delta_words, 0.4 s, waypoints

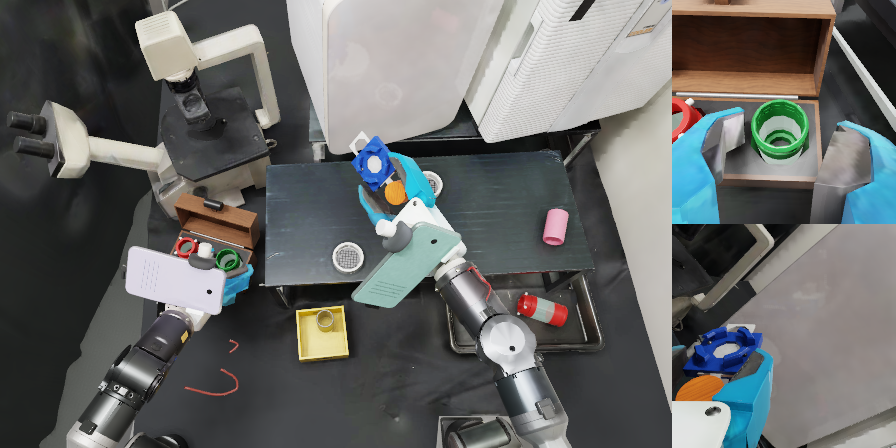R 71 597 339, -43 13 89, 53 -76 37, 63. L -217 822 273, 21 63 75, 96 -1 -26, 61. Camera 910, 0 92 40, 100 0 0

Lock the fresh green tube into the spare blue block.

R right 0 tipaway 0 close 41 L right 2 down 8 away 7 tipaway 0 close 42
